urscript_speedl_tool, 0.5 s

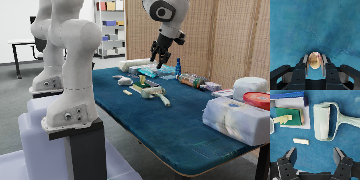R 101 219 1140, -33 91 25, 39 37 -84, 62. L -352 389 1610, 0 100 0, -68 0 -74, 21. Camera 411, 0 30 95, 100 1 0

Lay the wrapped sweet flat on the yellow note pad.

speedl(in_tool([0.000, 0.000, 0.000, 0.00, 0.00, 0.00]), a=5) # right
rq_move(69) # right
speedl(in_tool([0.003, 0.001, -0.055, 0.00, 0.00, 0.00]), a=5) # left
rq_move(255) # left
